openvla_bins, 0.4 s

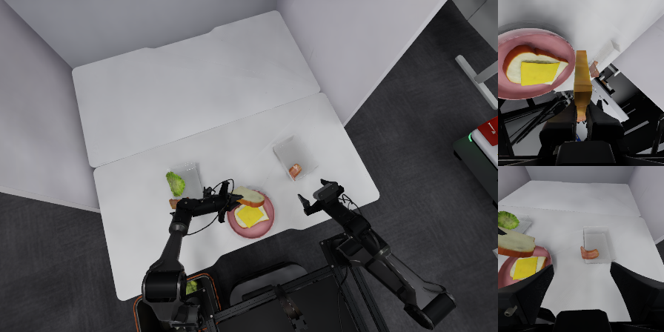R 235 90 925, -42 -44 80, 85 -50 17, 99. L -37 127 952, 80 -8 59, 14 -94 -32, 11. Camera 1103, 0 -30 -95

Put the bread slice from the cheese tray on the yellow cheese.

128 128 128 128 128 128 255 140 147 130 164 132 172 10
